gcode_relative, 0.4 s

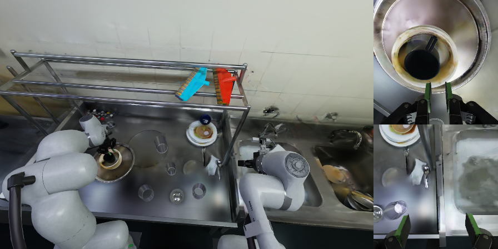R 348 -351 398, 48 1 -88, 1 -100 0, 88. L 512 506 154, 2 -4 -100, 82 -57 3, 25. Camera -40 -49 1096, 67 3 -74, 6 -100 2

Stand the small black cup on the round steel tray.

T2 G91 G1 X6.0 Y5.2 Z-9.4 A-0.5 B0.9 C2.0 S24.6
